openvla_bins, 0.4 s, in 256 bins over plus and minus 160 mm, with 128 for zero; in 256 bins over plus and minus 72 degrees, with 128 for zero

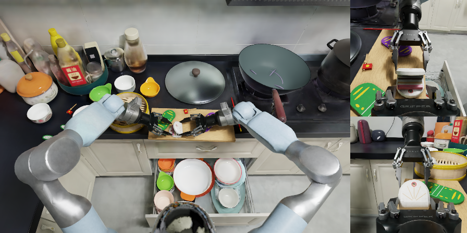R 25 56 991, -93 24 26, -5 -82 58, 66. L -22 57 988, 78 33 53, 5 81 -59, 62. Camera 891, 0 -58 -82

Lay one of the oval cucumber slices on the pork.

128 128 128 128 128 128 60 97 119 111 129 136 123 155
